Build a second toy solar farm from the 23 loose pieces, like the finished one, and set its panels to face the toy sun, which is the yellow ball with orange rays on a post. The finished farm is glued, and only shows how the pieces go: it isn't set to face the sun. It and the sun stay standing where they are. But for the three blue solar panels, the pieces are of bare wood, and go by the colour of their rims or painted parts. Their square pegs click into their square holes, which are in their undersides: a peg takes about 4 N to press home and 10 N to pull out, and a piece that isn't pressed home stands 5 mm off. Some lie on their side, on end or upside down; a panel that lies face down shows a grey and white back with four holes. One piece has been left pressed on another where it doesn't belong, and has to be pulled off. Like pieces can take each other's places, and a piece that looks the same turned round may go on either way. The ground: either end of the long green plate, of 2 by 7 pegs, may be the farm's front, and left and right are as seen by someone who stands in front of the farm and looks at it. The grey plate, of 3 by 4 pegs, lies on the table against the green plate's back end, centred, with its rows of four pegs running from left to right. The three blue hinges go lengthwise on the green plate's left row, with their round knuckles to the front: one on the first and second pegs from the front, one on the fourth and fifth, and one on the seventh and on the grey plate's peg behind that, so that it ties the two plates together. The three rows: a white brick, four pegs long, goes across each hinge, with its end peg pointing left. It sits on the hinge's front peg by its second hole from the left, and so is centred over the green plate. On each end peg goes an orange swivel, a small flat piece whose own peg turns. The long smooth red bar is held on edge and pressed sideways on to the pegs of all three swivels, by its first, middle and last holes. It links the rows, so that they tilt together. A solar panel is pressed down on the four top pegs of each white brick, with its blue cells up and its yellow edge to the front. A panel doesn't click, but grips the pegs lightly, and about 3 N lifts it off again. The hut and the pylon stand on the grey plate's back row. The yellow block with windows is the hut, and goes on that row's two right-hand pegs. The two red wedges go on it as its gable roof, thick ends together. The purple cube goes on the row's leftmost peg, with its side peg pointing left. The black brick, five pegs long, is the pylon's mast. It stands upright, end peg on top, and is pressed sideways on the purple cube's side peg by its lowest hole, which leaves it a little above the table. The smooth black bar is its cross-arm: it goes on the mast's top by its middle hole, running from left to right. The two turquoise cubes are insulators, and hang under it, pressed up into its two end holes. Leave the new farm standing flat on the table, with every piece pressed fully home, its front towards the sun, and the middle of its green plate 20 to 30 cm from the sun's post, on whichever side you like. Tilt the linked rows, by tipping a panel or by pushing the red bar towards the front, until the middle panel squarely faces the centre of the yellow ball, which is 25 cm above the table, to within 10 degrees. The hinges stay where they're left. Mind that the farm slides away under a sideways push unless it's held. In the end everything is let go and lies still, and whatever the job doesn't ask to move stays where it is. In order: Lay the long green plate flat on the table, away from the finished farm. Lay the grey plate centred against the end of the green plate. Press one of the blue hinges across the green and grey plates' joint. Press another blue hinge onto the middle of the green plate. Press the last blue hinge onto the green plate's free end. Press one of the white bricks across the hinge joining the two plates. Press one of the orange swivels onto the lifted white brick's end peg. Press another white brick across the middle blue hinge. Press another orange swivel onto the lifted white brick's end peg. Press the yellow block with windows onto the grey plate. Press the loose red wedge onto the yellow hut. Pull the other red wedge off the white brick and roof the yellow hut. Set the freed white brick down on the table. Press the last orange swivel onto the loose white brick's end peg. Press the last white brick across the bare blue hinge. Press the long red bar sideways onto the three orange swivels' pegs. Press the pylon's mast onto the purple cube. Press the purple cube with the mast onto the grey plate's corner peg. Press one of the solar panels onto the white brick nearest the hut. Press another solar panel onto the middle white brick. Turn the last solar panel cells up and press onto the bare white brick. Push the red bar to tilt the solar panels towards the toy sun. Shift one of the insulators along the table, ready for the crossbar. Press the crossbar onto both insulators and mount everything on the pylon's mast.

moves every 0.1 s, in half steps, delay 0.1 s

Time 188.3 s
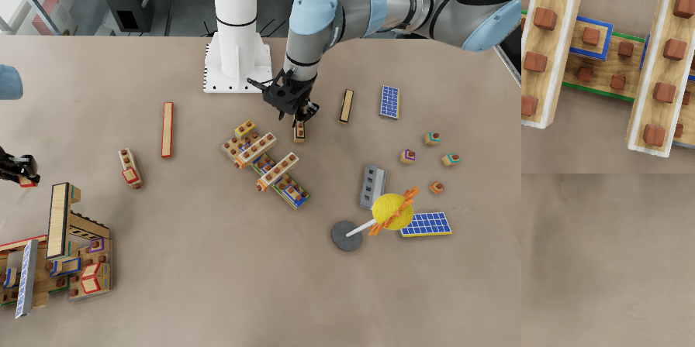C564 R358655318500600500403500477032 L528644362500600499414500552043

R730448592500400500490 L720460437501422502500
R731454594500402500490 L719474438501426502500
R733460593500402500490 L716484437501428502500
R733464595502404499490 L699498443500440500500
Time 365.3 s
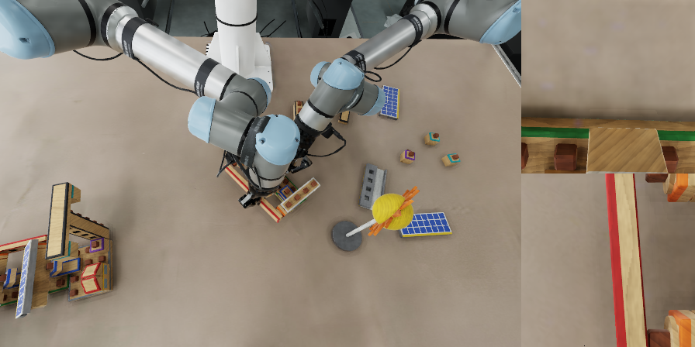C564 R505664310497600502577502564017 L517663331463586466567500426032

R507494497
R507494497
R507494497
R507494497
R507494497
R507494497
R507494497
R505494497
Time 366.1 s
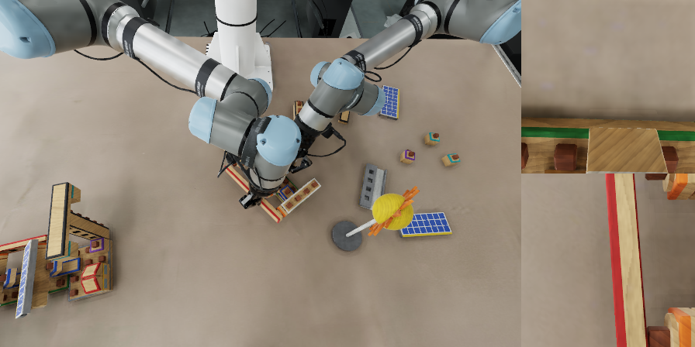C564 R505664309497600502577501564017 L517663331463586466567500426032

R505494497
R505494497
R505494497
R505494497
R505494497
R505494497
R505494496
R502494495
R501494493
R500494491
R498494492
R498496490
R495496489
R495494489
R496494491
R494494492501498502490
R494494492
R492492493504500503490
R493492494
R493492494504500505490
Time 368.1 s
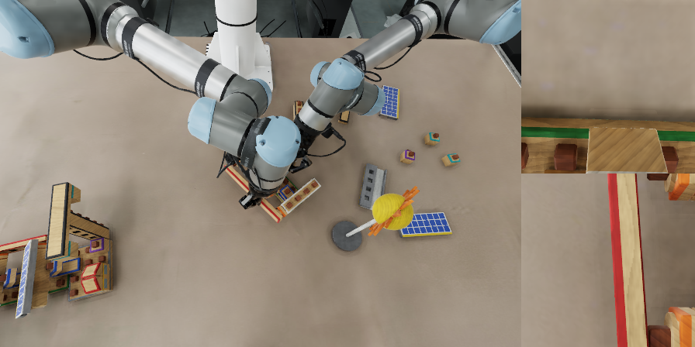C564 R505664309496600503576501565017 L517662331463586466567500426032

R493492494
R495494494
R495494494504500505490
R495494494
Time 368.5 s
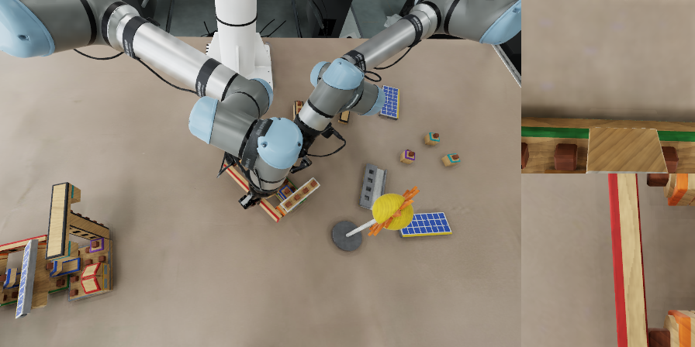C564 R505663310495600504576501565017 L517662331463586466567500426032

R495494494
R494494492
R496496491
R496496491
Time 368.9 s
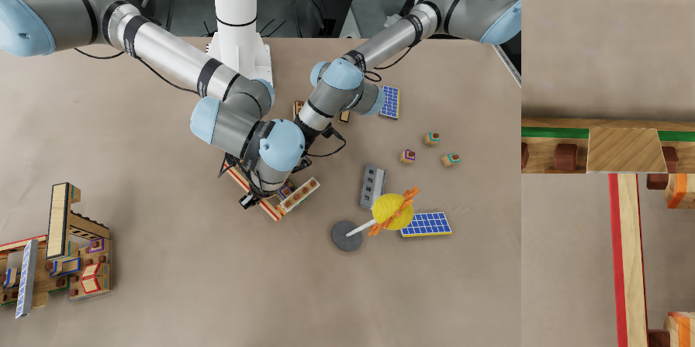C564 R504663310494600506576501565017 L517662331463586466567500426032

R496496491
R496496491
R496496491
R496496491
R496496491
R497496493
R499496494
R500496496
R502496495
R503496496
R503496496498504501490
R503496496
R504496498
R502496499500504500490
R502496499
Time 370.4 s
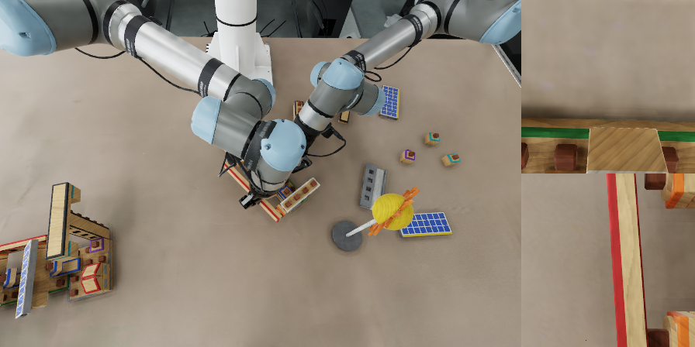C564 R504663310494600506577501564017 L517663331463586466567500426032

R502496499499504498490
R504496500
R504496500
hold
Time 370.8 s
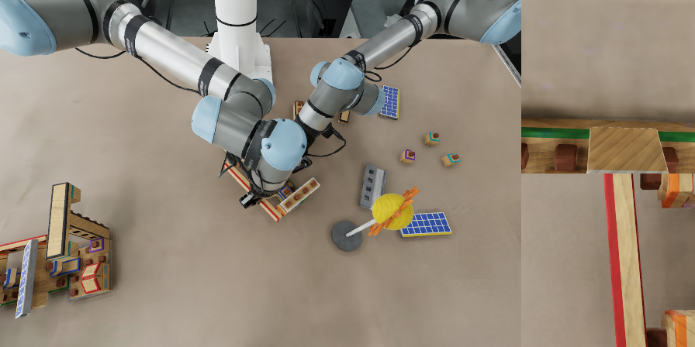C564 R505663310494600506578501563017 L517663331463586466567500426032

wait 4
R502500499
hold
R502502499
hold
hold
hold
R500504500
hold
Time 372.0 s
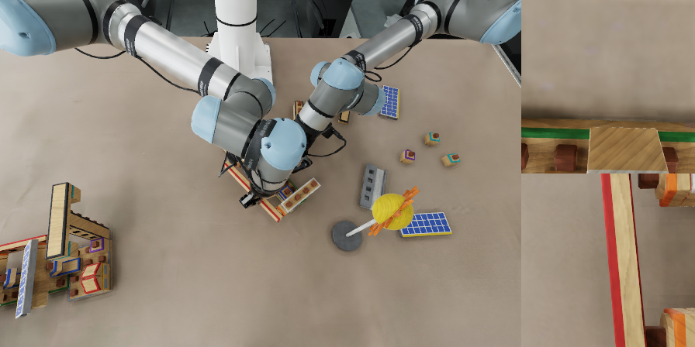C564 R505663310494600505578501562017 L518663331463586466567500426032

R500504500
R501504502
R498504501
R498504501
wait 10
R497504499
R497504499501496502490
R496504500
R496504500
R494502501
R495502503
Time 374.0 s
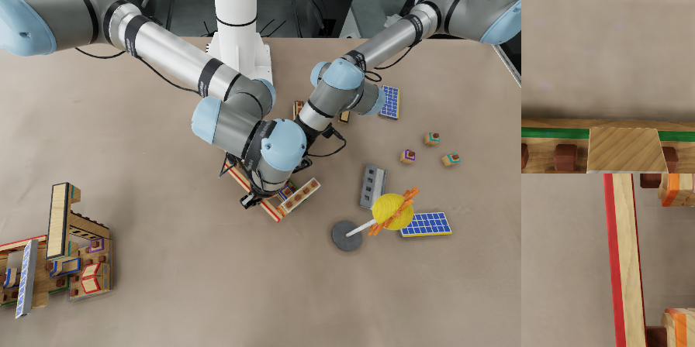C564 R505663310494600506577501563017 L518663331463586466567500426032

R495502503
R495502503
R495502503
R495504503
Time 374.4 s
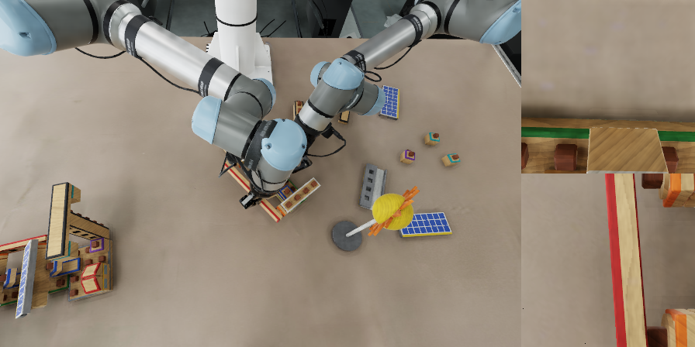C564 R505663310494600506577501564017 L517662331463586466567500426032

R495504504
R495504504
R495504504
R496502502
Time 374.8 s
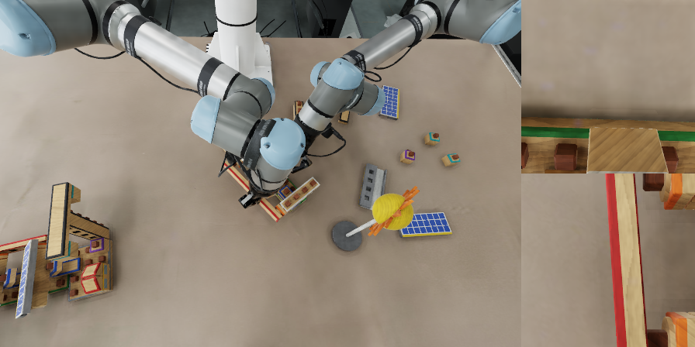C564 R504663310494600505577501564017 L517662331463586466567500426032

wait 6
R500502500
hold
R503502501
hold
R503502501500502500490
R504500503
R504500503500504500490
R504500503
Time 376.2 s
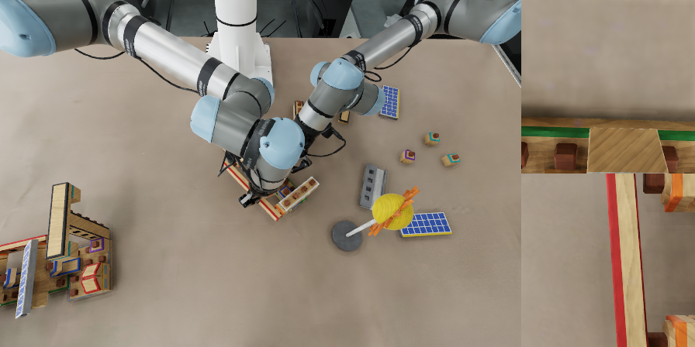C564 R504663311494600505577501564017 L517662331463586466567500426032

R504500503
R504500503500504500490
R504500503
R504500503502504499490
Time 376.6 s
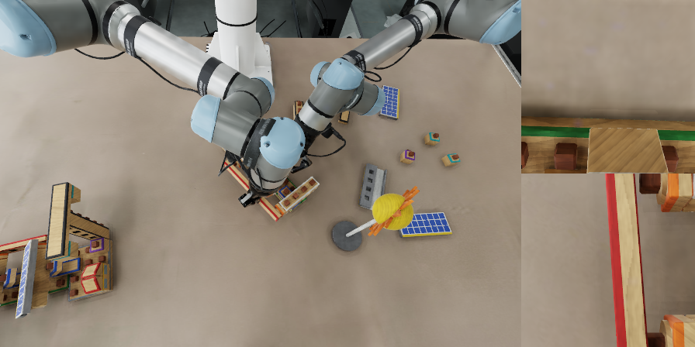C564 R504663311494600505578502563017 L517662331463586466567500426032

R503500501500504500490
R503500501500506500490
R503500501
hold
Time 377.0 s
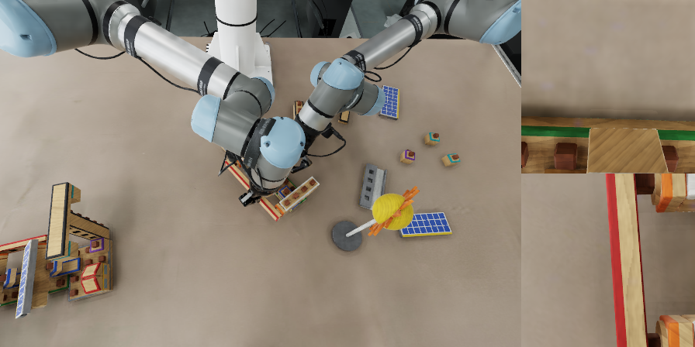C564 R505663311494600506579501562017 L517662331463586466567500426032

hold
hold
hold
hold
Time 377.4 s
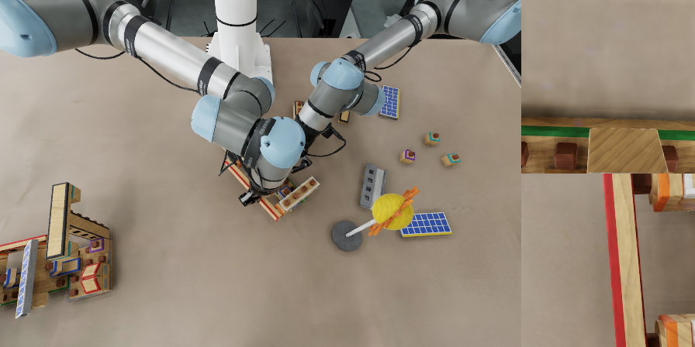C564 R505663311494600506579502561017 L517662331463586466567500426032

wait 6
R503500501
R505500502502504499490
R505500502
R505500502
R506500504
R506498504500504500490
R506498504
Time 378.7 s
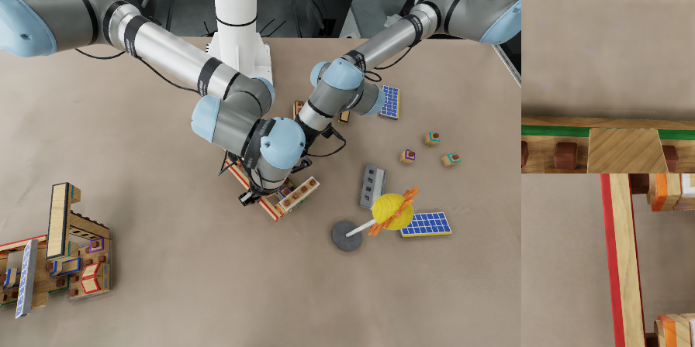C564 R505664311494600506580501560017 L517662331463586466567500426032

R507498506
R507498506500504500490
R509498505
R509498505
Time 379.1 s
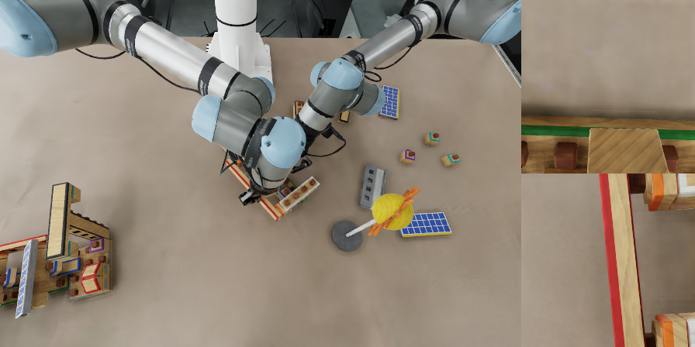C564 R505664311494600506581502559017 L517662331463586466567500426032

R509498505
R510498506
R510498506
R510498506
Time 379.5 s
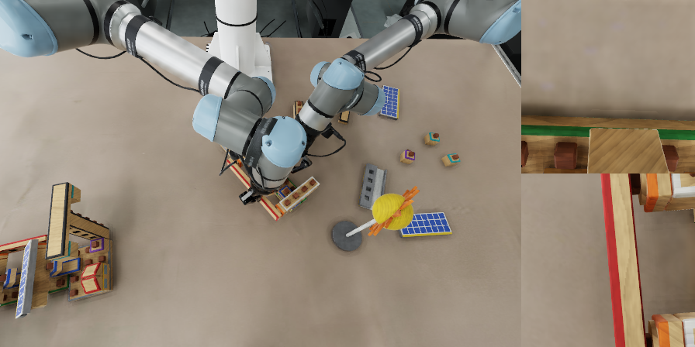C564 R505664312494600506582502558017 L517662331463586466567500426032

R511498508
R512498507
R513498509
R513498509
R512498507
R512498507
R511498508
R511498508
R511498508
R511498508
R511498508
R510498506
R510498506
R510498506
R512498506
R512498507
R512498507
R515496508
R515496508
R518496509
R516496510
R516496510
R516496510
R516496510
R516496510
R516496510
R516496510
R516496510
R516496510
R516496510
R515496508
R512496507
R512496506
R511496504
R508496503
R508496503
R508496503
R505496502
R504496500
R504496498
R504496498
R501496497
R500496496
R499496494
R499496494
R499498494
R499498494
